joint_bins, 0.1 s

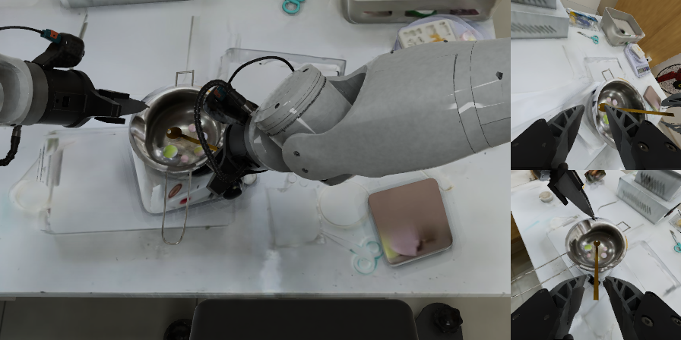R joints -159 67 149 -116 128 21 -30, 371 90 156, 32 44 -84, 81 -59 0, 32. L joints 159 17 -139 -99 -102 36 -17, 451 229 136, 33 -57 -76, -45 -80 40, 32. Camera -4 0 943, 41 6 -91, 2 -100 -6

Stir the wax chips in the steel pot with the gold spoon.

128 129 127 128 128 127 129 104 128 128 128 128 128 128 128 102
